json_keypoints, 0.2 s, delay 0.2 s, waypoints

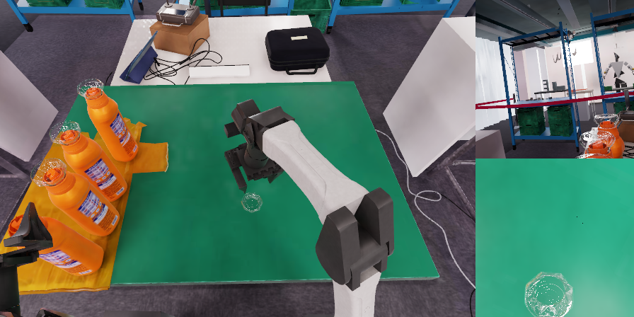R 359 -58 115, 20 10 -97, 42 -91 -1, 74. L 179 385 318, 89 30 35, 36 -92 -13, 74. Camera 11 -16 727, 58 2 -81, 2 -100 -1
{"right": {"points": [334.4, -70.2, 231.7, 339.2, -15.4, 115.2, 378.5, -100.8, 114.6]}, "left": {"points": [72.8, 349.2, 276.9, 196.5, 342.1, 312.5, 162.4, 428.8, 324.4]}}

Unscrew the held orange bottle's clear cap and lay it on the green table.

{"right": {"points": [333.7, -71.2, 233.1, 339.0, -15.5, 117.1, 378.6, -100.7, 116.0]}, "left": {"points": [72.1, 346.7, 286.4, 195.6, 337.1, 322.2, 161.8, 423.4, 338.2]}}
